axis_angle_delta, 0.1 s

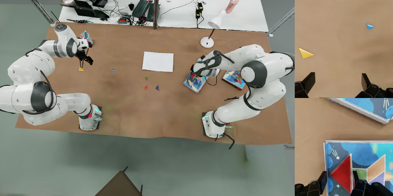R 414 -381 40, 8 14 -99, -54 -82 -16, 51. L 370 543 228, 0 0 -100, -37 -93 0, 88. Camera -209 18 1172, 31 2 -95, 6 -100 0

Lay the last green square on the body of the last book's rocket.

right position: 0.0 0.0 0.4
left position: 0.0 0.0 0.0; rotation: 0.00 -0.25 0.97 0.1
